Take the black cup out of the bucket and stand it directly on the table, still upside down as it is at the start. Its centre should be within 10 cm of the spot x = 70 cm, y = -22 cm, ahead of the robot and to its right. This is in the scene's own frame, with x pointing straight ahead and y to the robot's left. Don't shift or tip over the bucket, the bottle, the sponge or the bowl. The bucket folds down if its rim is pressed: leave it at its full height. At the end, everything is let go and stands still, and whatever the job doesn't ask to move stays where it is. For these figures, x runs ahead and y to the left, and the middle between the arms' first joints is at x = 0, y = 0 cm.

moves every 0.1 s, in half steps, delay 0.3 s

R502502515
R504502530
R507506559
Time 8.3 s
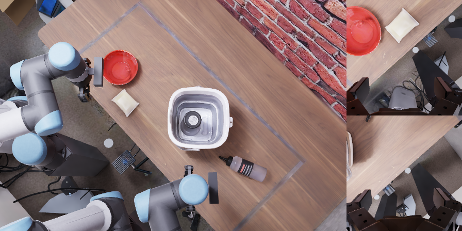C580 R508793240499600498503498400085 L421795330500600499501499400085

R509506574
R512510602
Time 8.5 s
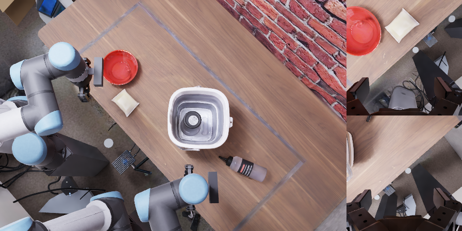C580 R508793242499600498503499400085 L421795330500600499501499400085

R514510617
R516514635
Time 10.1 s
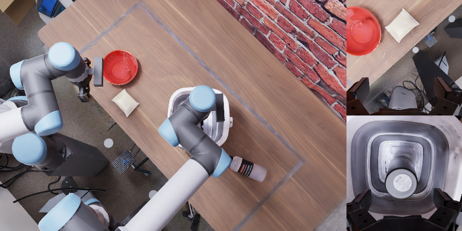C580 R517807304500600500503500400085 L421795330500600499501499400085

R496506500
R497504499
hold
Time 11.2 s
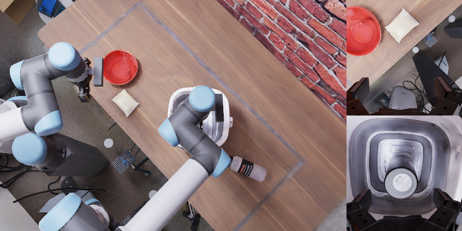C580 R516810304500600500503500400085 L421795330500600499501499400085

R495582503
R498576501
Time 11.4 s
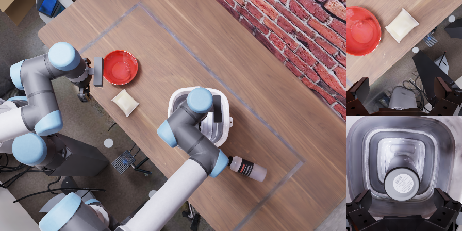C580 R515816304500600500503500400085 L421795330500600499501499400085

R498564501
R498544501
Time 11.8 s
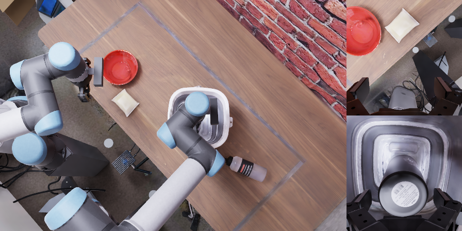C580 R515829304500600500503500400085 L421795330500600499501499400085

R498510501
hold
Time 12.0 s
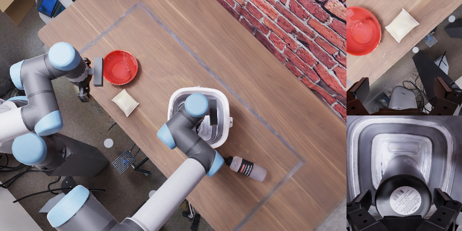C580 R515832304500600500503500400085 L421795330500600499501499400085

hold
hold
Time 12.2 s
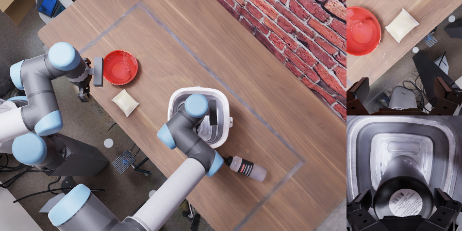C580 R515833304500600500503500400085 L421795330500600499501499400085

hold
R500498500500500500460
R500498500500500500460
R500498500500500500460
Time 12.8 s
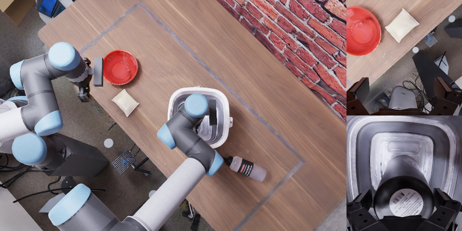C580 R514833304500600500503500400071 L421795330500600499501499400085

R500496500500500500460
hold
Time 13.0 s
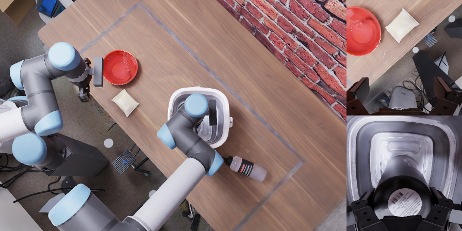C580 R514833305500600500503500400071 L421795330500600499501499400085

hold
hold
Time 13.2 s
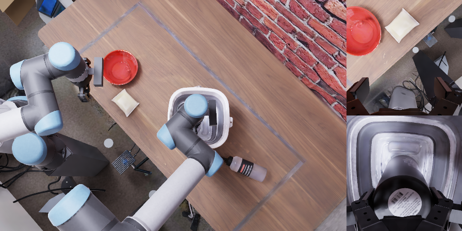C580 R514833304500600500503500400071 L421795330500600499501499400085

hold
hold
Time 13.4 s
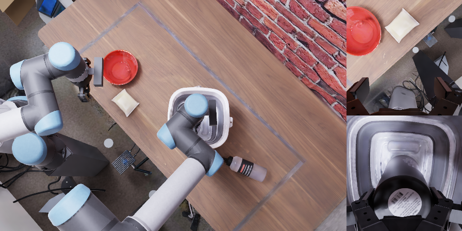C580 R514833304500600500503500400071 L421795330500600499501499400085

R502484499
R502472499
R500448500
R502432499
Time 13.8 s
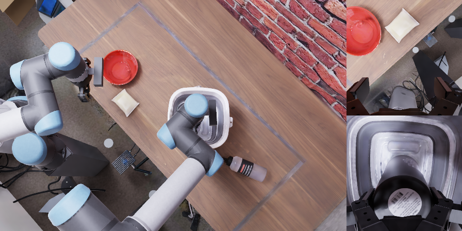C580 R514833304500600500503500400071 L421795330500600499501499400085

R502404499
R503388501
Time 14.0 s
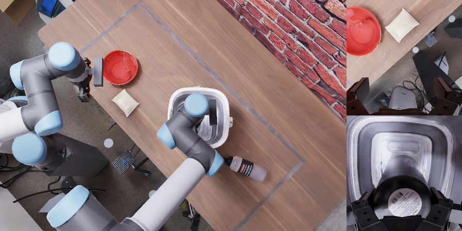C580 R514829304500600500503500400071 L421795330500600499501499400085

R503368501
R502358499
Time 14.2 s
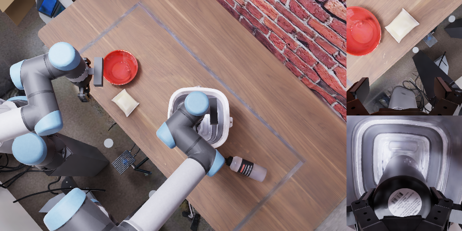C580 R514821304500600500503500400071 L421795330500600499501499400085

R507352500
R514352501
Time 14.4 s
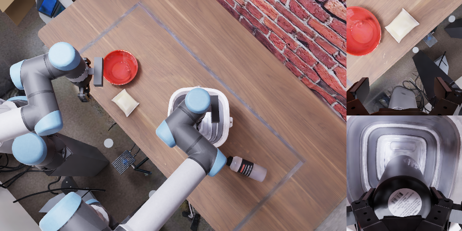C580 R514810304500600500503500400071 L421795330500600499501499400085

R543362505
R566372505
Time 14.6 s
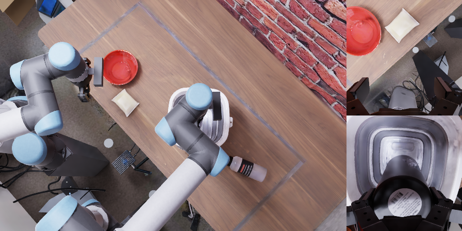C580 R514797304500600500503500400071 L421795330500600499501499400085

R601402509
R618422511
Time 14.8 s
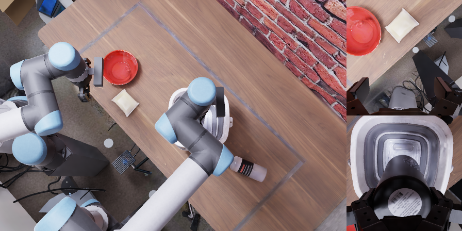C580 R516784305500600500503500400071 L421795330500600499501499400085

R635450512
R641464513
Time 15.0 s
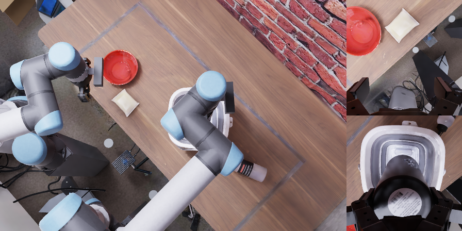C580 R524773305500600500503500400071 L421795330500600499501499400085

R648482514
R648490514
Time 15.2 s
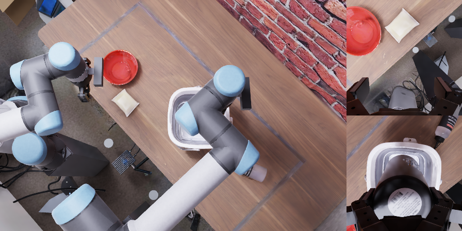C580 R536767307500600500503500400071 L421795330500600499501499400085

R633534511
R616570510
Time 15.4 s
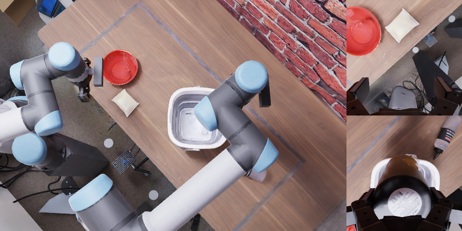C580 R549765308500600500503500400071 L421795330500600499501499400085

R583612506
R560630506
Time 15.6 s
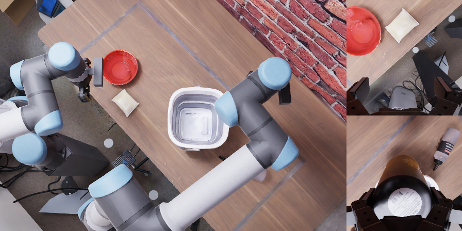C580 R562765309500600500503500400071 L421795330500600499501499400085

R534646503
R527648502
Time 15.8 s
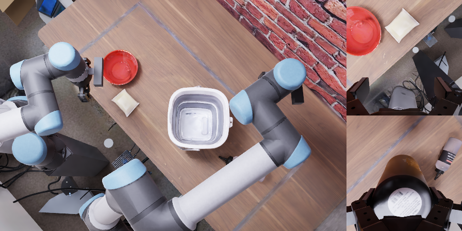C580 R571774310500600500503500400071 L421795330500600499501499400085

R519650500
R516650500
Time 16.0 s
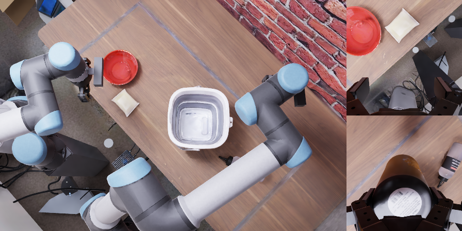C580 R574787311501600500503500400071 L421795330500600499501499400085

R511640498
R507628496
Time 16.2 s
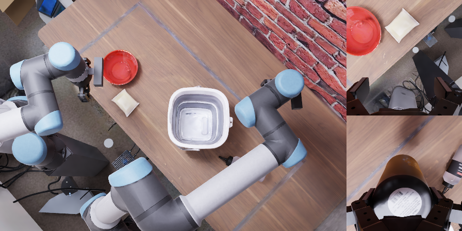C580 R576800311501600500503500400071 L421795330500600499501499400085

R503604498
R502588496
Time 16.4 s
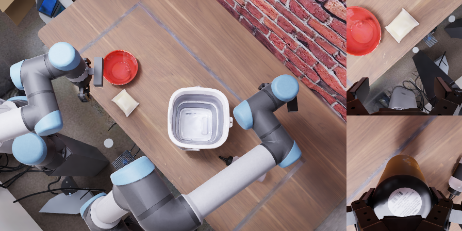C580 R577813311501600500503500400071 L421795330500600499501499400085

R501562497
R501546497
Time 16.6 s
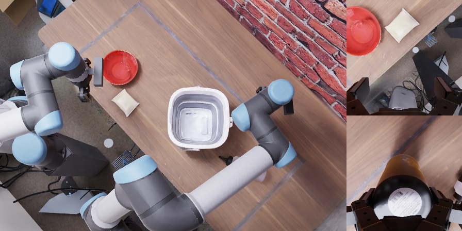C580 R577822311501600500503500400071 L421795330500600499501499400085

R501526497
R501516497
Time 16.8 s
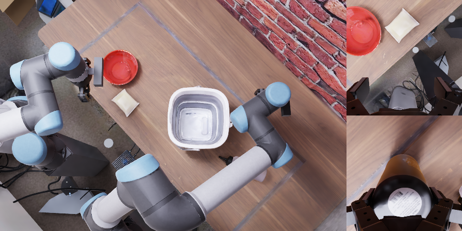C580 R577828311501600500503500400071 L421795330500600499501499400085

R501510497
R501508497
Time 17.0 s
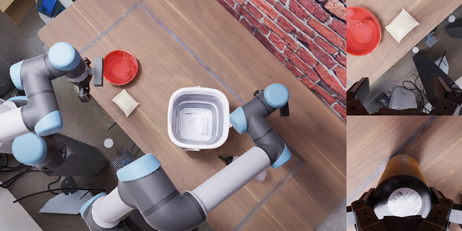C580 R577830311501600500503500400071 L421795330500600499501499400085

R501508497
R501506497
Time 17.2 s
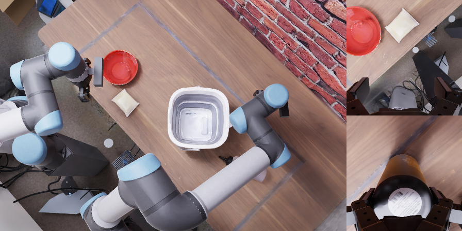C580 R577830311501600500503500400071 L421795330500600499501499400085

R501504497
hold
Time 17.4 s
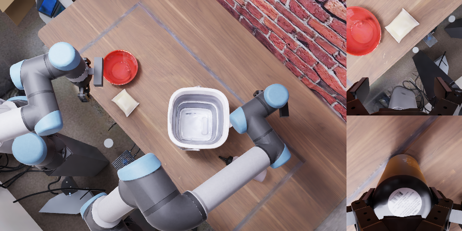C580 R577831311500600500503500400071 L421795330500600499501499400085

hold
hold
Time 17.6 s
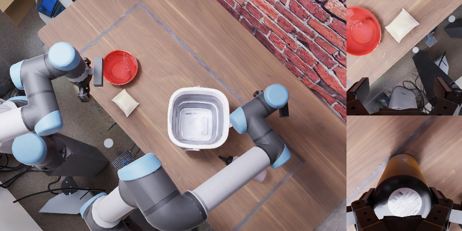C580 R577831311500600500503500400071 L421795330500600499501499400085

R500502500
R500504500
R500506500
R500506500
R500504500
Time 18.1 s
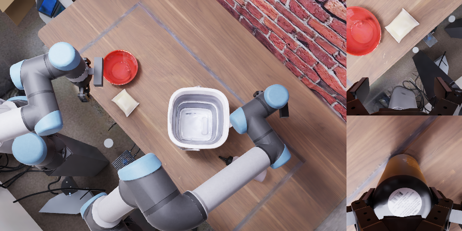C580 R577831311500600500503500400071 L421795330500600499501499400085

R500504500
hold
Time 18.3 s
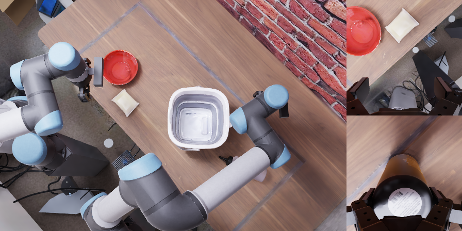C580 R577832311500600500503500400071 L421795330500600499501499400085

R500504500
R500504500
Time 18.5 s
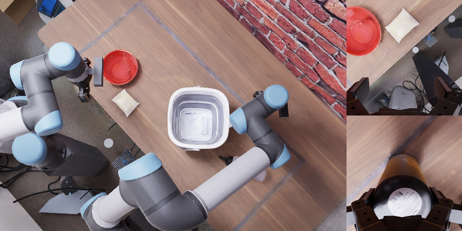C580 R577832311500600500503500400071 L421795330500600499501499400085

R500504500
R500504500
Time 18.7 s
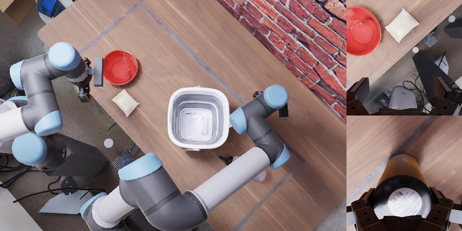C580 R577832311500600500503500400071 L421795330500600499501499400085

R500504500
R500504500
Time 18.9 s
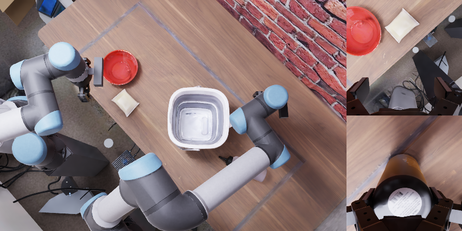C580 R577833311500600500503500400071 L421795330500600499501499400085

R500504500
R500504500
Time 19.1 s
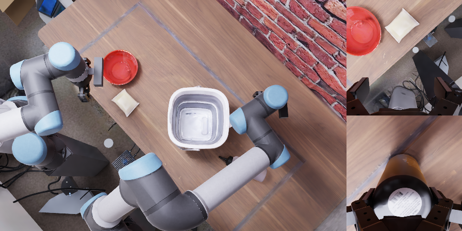C580 R577833311500600500503500400071 L421795330500600499501499400085

R500504500
R500504500
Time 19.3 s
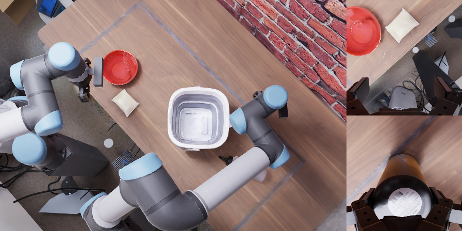C580 R577833311500600500503500400071 L421795330500600499501499400085

R500504500
R500504500
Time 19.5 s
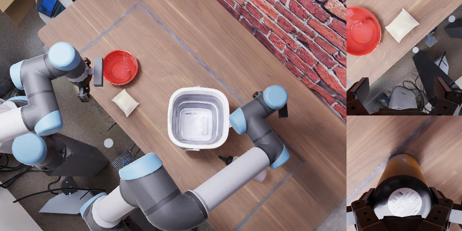C580 R577834311500600500503500400071 L421795330500600499501499400085

R500504500
R500504500
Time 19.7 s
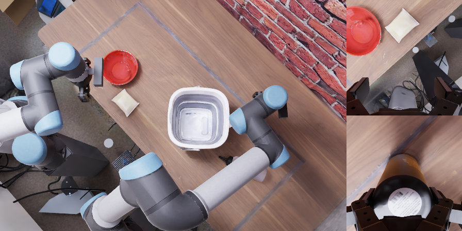C580 R577834311500600500503500400071 L421795330500600499501499400085

R500504500
R500504500
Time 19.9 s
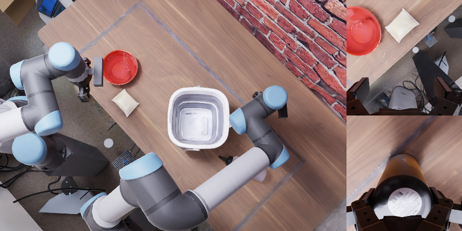C580 R577834311500600500503500400071 L421795330500600499501499400085

R500500500
hold
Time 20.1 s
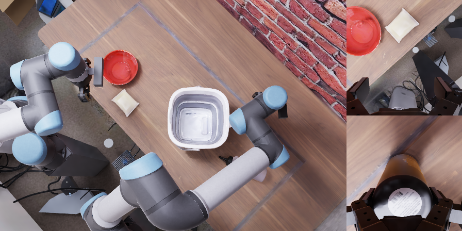C580 R577835311500600500503500400071 L421795330500600499501499400085

hold
hold
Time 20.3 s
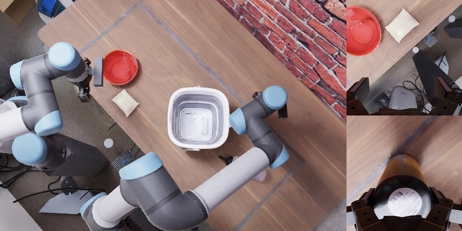C580 R577835311500600500503500400071 L421795330500600499501499400085

hold
R500500500500500500514
R500498500500500500514
R500490500500500500514
R500480500500500500509
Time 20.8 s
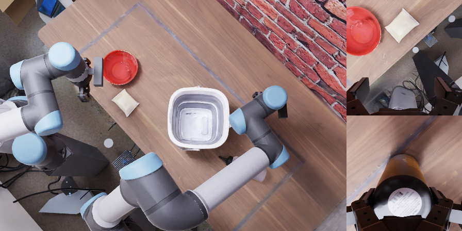C580 R577835311500600500503500400071 L421795330500600499501499400085

R501454502
R503428501
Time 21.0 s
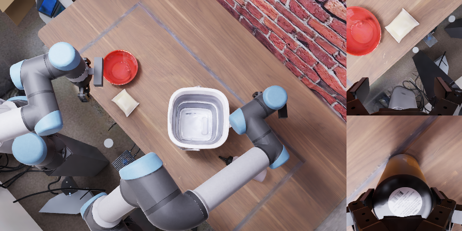C580 R577835311500600500503500400085 L421795330500600499501499400085

R503402501
R501392502
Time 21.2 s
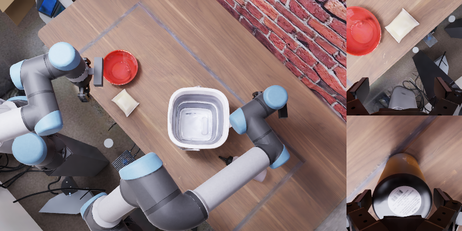C580 R577833311499600500503500400085 L421795330500600499501499400085

R501394502
R501404502
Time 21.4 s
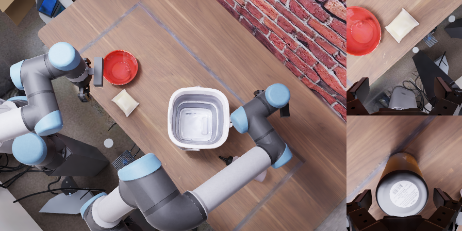C580 R577826311499600499503499400085 L421795330500600499501499400085

R501426502
R501442502
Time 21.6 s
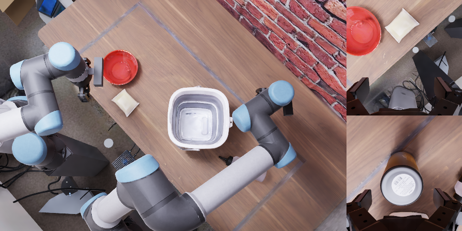C580 R577817311499600499503499400085 L421795330500600499501499400085

R501464502
R501476502
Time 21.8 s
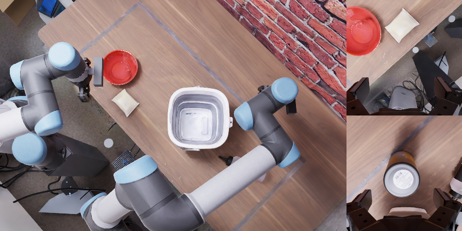C580 R577811311499600499503499400085 L421795330500600499501499400085

R500484500
R500484500
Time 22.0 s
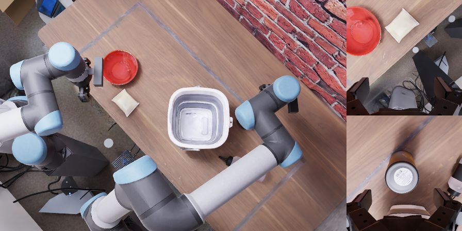C580 R577808311499600499503499400085 L421795330500600499501499400085

R501484502
R501490502
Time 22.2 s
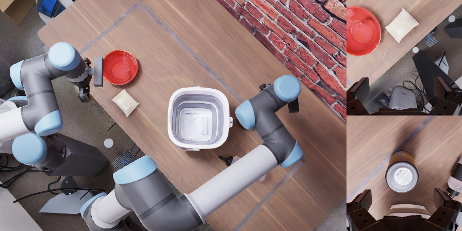C580 R577808311499600499503499400085 L421795330500600499501499400085

R498494501
hold
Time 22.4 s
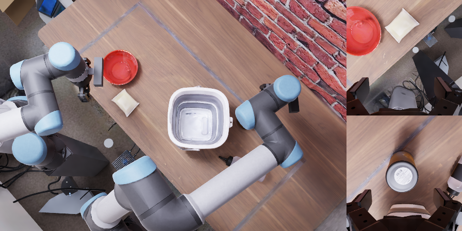C580 R577807311500600500503500400085 L421795330500600499501499400085

hold
hold
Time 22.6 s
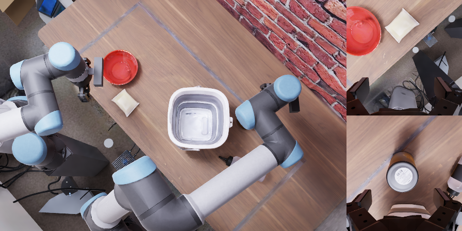C580 R577806311500600500503500400085 L421795330500600499501499400085

hold
hold
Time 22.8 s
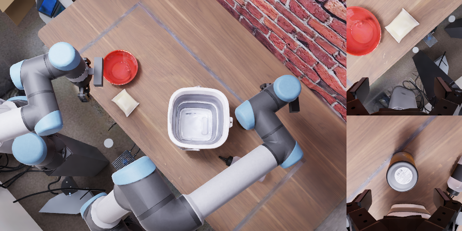C580 R577806311500600500503500400085 L421795330500600499501499400085

hold
hold
